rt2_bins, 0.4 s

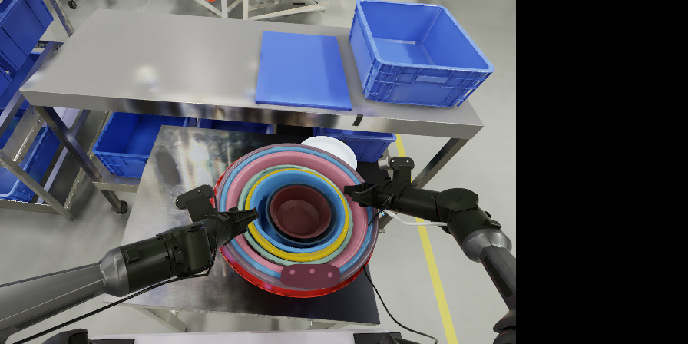R 339 -264 160, 62 42 -66, -27 91 32, 39. L 250 47 156, 57 -18 -80, -24 90 -37, 37. Camera -14 8 701, 60 -4 -80, -1 -100 4

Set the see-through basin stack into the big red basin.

0 127 128 127 130 130 128 76 128 129 128 130 129 130 76
